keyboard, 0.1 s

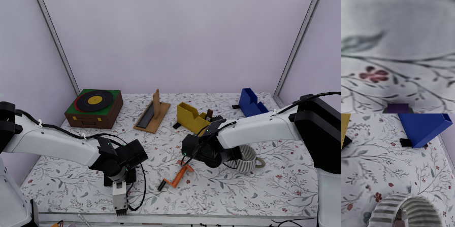R 212 556 450, 55 54 63, 80 -56 -22, 9. L -182 638 376, -5 94 34, -99 0 -15, 17. Camera 654, -1 65 76, 100 2 0

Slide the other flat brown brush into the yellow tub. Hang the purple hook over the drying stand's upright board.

R> r10 s1 i1 j2 x9 L> x17
